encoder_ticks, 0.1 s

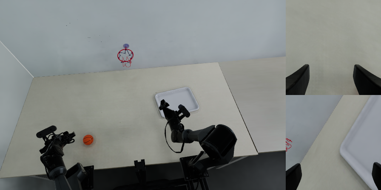R joints 34 88 -15 46 -49 39, 317 -196 131, 92 5 -40, -30 -57 -77, 99. L joints 32 39 -18 -12 31 13, 181 389 144, 59 31 -75, 45 -89 -1, 61. Camera -124 -31 976, 54 -3 -84, -8 -100 -2
2432,3044,1879,2566,1485,2488,99,2407,2495,1841,1917,2404,2198,61

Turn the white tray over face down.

2364,3089,1883,2674,1447,2594,99,2301,2482,1830,1936,2439,2177,60
